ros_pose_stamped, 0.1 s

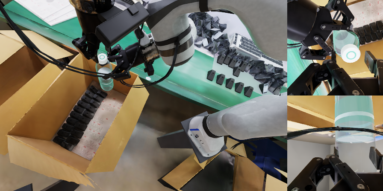R 361 -31 276, 7 86 -50, -100 8 -1, 56. L 360 -35 369, 0 0 -100, -50 87 0, 52. Camera 75 -1 715, 29 -29 -91, -36 -91 18
right_pose: {position: {x: 0.3609, y: -0.0314, z: 0.2758}, orientation: {x: -0.589, y: 0.634, z: 0.337, w: 0.369}}
right_gripper: {position: 0.0561}
left_pose: {position: {x: 0.3600, y: -0.0354, z: 0.3691}, orientation: {x: -0.256, y: 0.967, z: 0.001, w: 0.002}}
left_gripper: {position: 0.0522}

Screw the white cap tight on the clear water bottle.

right_pose: {position: {x: 0.3611, y: -0.0313, z: 0.2759}, orientation: {x: -0.590, y: 0.634, z: 0.337, w: 0.369}}
right_gripper: {position: 0.0163}
left_pose: {position: {x: 0.3588, y: -0.0336, z: 0.3645}, orientation: {x: -0.257, y: 0.966, z: -0.001, w: 0.002}}
left_gripper: {position: 0.0525}
